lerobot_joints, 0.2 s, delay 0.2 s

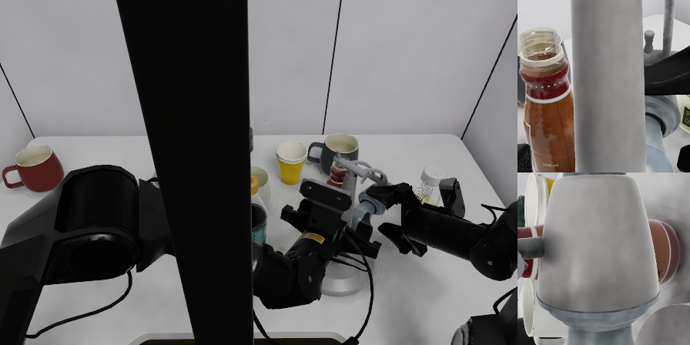R joints -20 99 -15 -62 -60 89, 305 -249 108, 76 51 -40, -23 -37 -90, 81. L joints -79 123 -71 -66 -50 42, 262 -166 153, 82 -50 -27, -52 -85 -1, 70. Camera -200 -13 653, 75 -1 -66, -2 -100 0
{"right_j1.pos": -19.9, "right_j2.pos": 98.5, "right_j3.pos": -15.1, "right_j4.pos": -61.6, "right_j5.pos": -59.6, "right_j6.pos": 89.3, "right_grip.pos": 81, "left_j1.pos": -79.3, "left_j2.pos": 122.6, "left_j3.pos": -71.2, "left_j4.pos": -65.9, "left_j5.pos": -50.4, "left_j6.pos": 41.9, "left_grip.pos": 71}

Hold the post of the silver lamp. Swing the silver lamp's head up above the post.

{"right_j1.pos": -15.7, "right_j2.pos": 101.7, "right_j3.pos": -16.6, "right_j4.pos": -55.5, "right_j5.pos": -59.8, "right_j6.pos": 86.7, "right_grip.pos": 81, "left_j1.pos": -78.2, "left_j2.pos": 123.3, "left_j3.pos": -72.1, "left_j4.pos": -64.7, "left_j5.pos": -49.1, "left_j6.pos": 41.8, "left_grip.pos": 70}
